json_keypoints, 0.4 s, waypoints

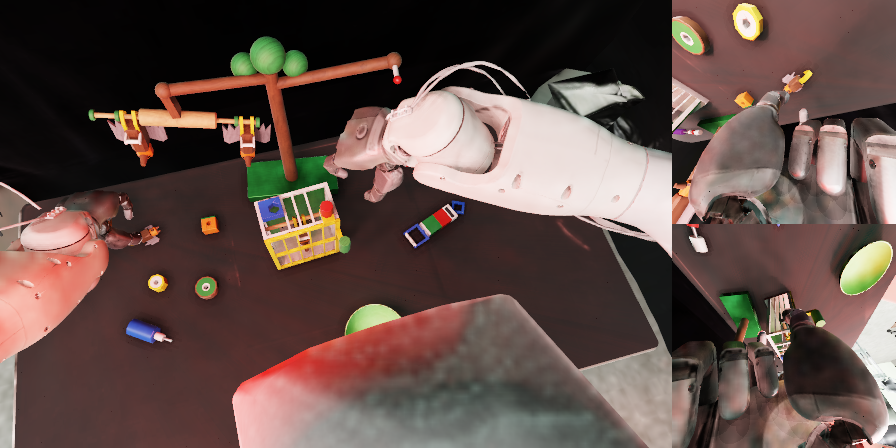R 478 -85 203, 3 -5 -100, -86 -51 0, 43, tips -48 -71 200, -43 -120 199, -23 -78 100, -3 -80 92, 15 -86 82. L 569 335 68, 3 -2 -100, 97 23 2, 32, tips -44 81 195, -42 120 196, -19 78 98, 0 79 93, 19 85 82. Camera 190 34 806, 35 -10 -93, -27 -96 0
{"right": {"points": [474.6, -78.5, 323.1, 504.7, -68.3, 203.1, 450.7, -100.8, 203.4], "thumb": [-47.7, -70.6, 199.9], "index": [-42.9, -120.4, 199.2], "middle": [-22.8, -78.2, 100.2], "ring": [-2.8, -80.0, 92.2], "little": [15.1, -86.1, 81.6]}, "left": {"points": [565.2, 336.6, 187.8, 593.7, 340.8, 68.5, 543.5, 328.7, 67.2], "thumb": [-43.8, 80.9, 194.7], "index": [-42.4, 120.3, 196.0], "middle": [-19.0, 78.3, 98.3], "ring": [0.5, 79.3, 92.5], "little": [19.0, 85.3, 81.7]}}

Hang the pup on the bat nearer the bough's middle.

{"right": {"points": [530.8, -177.6, 246.0, 557.4, -196.1, 125.9, 492.2, -201.1, 130.1], "thumb": [-47.6, -70.9, 199.8], "index": [-42.8, -120.0, 199.1]}, "left": {"points": [567.1, 333.2, 169.5, 593.5, 340.3, 49.5, 541.7, 324.6, 49.4], "thumb": [-43.7, 81.0, 194.7], "index": [-42.3, 119.9, 195.9]}}
